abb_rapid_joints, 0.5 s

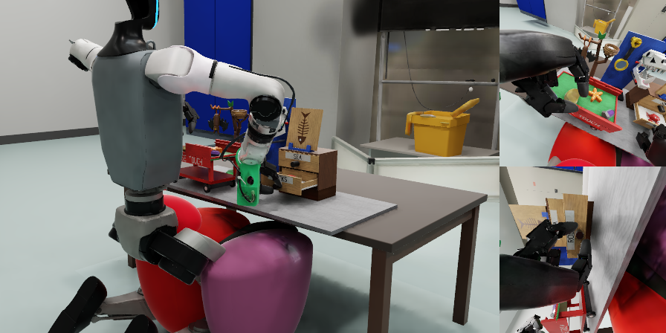R joints -59 -46 114 -1 -94 20 0, 315 -109 54, 88 -26 -39, -5 76 -64, 27, tips 4 68 132, 2 104 125, -42 41 60. L joints -53 103 -92 -34 -41 5 32, 240 173 173, 6 -52 -85, -98 14 -16, 20, tips 5 -72 129, 2 -100 124, -42 -40 59. Camera -521 -933 352, 66 72 -20, 74 -67 0
T_ROB_R: MoveAbsJ [-59.0,-46.5,114.1,-0.5,-94.1,20.1,0.1], vmax, fine, tool0;
T_ROB_R: g_MoveTo 26.7;
T_ROB_R: Set_thumb [3.9,68.2,132.4];
T_ROB_R: Set_index [1.7,104.1,125.4];
T_ROB_R: Set_middle [-42.2,41.3,59.7];
T_ROB_L: MoveAbsJ [-52.7,102.6,-91.6,-33.7,-41.0,4.9,31.7], vmax, fine, tool0;
T_ROB_L: g_MoveTo 19.8;
T_ROB_L: Set_thumb [5.2,-71.8,128.5];
T_ROB_L: Set_index [1.6,-99.9,124.2];
T_ROB_L: Set_middle [-42.3,-40.4,59.0];

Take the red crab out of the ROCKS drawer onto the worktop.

T_ROB_R: MoveAbsJ [-59.7,-48.7,115.0,-8.1,-96.5,20.2,5.8], vmax, fine, tool0;
T_ROB_R: g_MoveTo 35.7;
T_ROB_R: Set_thumb [3.7,67.3,132.6];
T_ROB_R: Set_index [1.5,104.5,125.5];
T_ROB_L: g_MoveTo 25.3;
T_ROB_L: Set_thumb [5.2,-72.1,128.4];
T_ROB_L: Set_index [1.7,-99.6,124.1];
